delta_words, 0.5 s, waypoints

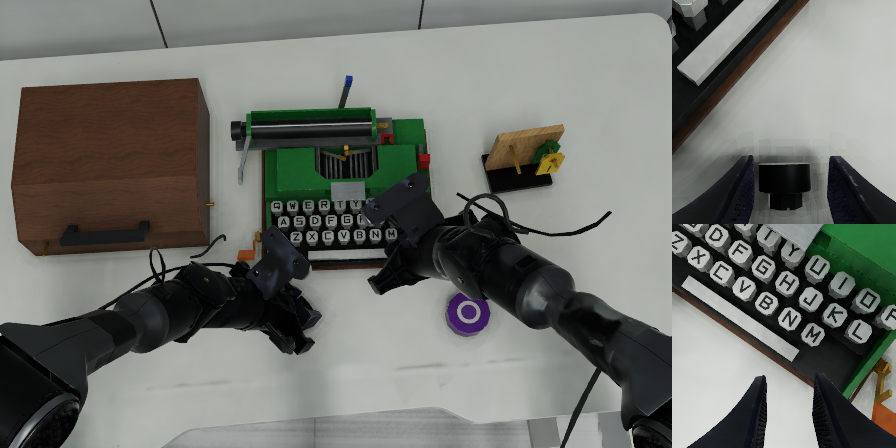R 81 849 303, -25 90 35, 80 0 60, 22. L -44 922 249, 50 84 20, 63 -19 -76, 37. Camera 946, 0 93 37, 100 0 0

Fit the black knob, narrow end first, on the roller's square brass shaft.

R right 0 close 1 L left 1 down 2 tipnear 5 cw 3 tipleft 1 open 1
